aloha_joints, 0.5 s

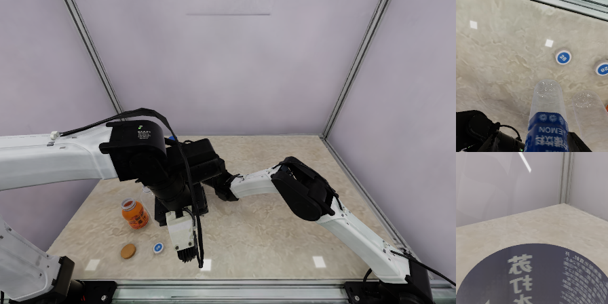R joints 56 154 110 41 -5 0, 395 201 100, 50 87 -6, 87 -50 0, 80. L joints -69 94 87 -74 -6 98, 135 99 181, 15 -9 -99, -23 96 -12, 57. Camera -86 2 574, 76 0 -65, 0 -100 0
[-1.196, 1.649, 1.520, -1.297, -0.106, 1.703, 0.60, 0.971, 2.690, 1.922, 0.711, -0.083, -0.008, 0.86]

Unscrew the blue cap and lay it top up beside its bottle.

[-1.108, 1.678, 1.746, -1.413, -0.039, 1.679, 0.62, 0.972, 2.626, 1.911, 0.659, -0.092, -0.021, 0.42]
